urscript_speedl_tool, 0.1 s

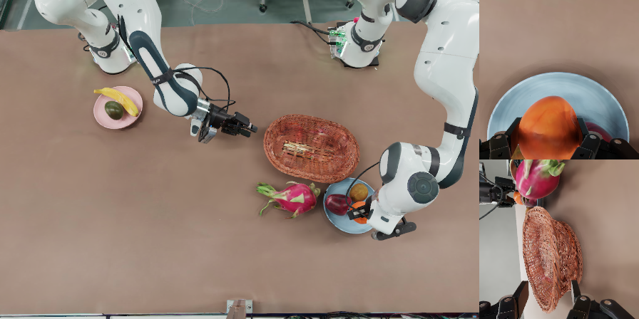R 19 945 461, 88 42 -20, -41 91 9, 51. L 389 989 174, -2 100 2, -96 -1 -29, 63. Camera 1045, -2 94 35, 100 2 0

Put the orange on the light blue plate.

speedl(in_tool([0.000, 0.000, 0.000, 0.00, 0.00, 0.00]), a=5) # right
rq_move(107) # right
speedl(in_tool([0.003, -0.003, 0.002, 0.00, 0.00, 0.00]), a=5) # left
rq_move(185) # left
